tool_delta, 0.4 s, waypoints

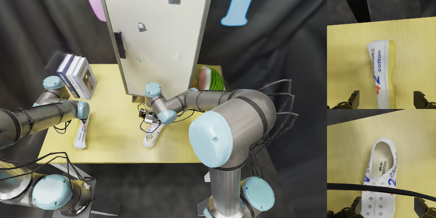R -58 936 503, -6 100 1, -97 -6 23, 88. L -489 919 492, -2 99 -10, -100 -1 9, 87. Camera 1053, 1 84 54, 100 -1 0

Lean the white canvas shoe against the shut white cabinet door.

R522493519501518509499 L500500500500500500501
